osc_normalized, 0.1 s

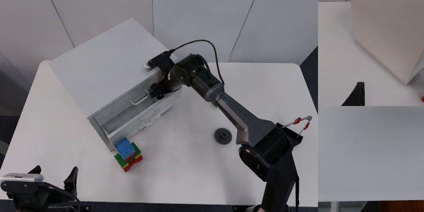R 409 -11 265, 35 26 -90, 62 -79 1, 74. L 113 294 293, 86 -4 -51, -4 -100 1, 99. Camera -11 6 892, 48 0 -88, -1 -100 -1

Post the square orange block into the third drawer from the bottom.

[0.000, 0.000, 0.000, 0.000, 0.000, 0.000, -0.70, 0.000, 0.000, 0.000, 0.000, 0.000, 0.000, -1.00]
